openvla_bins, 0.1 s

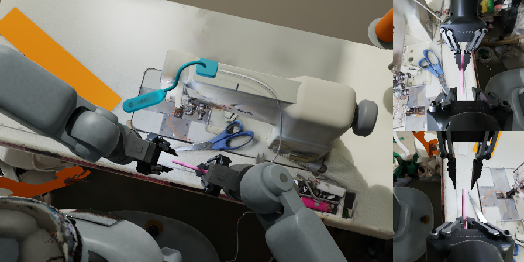R 3 92 1188, -44 -7 90, 32 -94 8, 8. L -54 74 1157, 48 24 85, -32 94 -9, 31. Camera 1267, 0 -25 -97

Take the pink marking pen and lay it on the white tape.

128 128 128 128 128 128 0 132 129 131 128 128 128 75
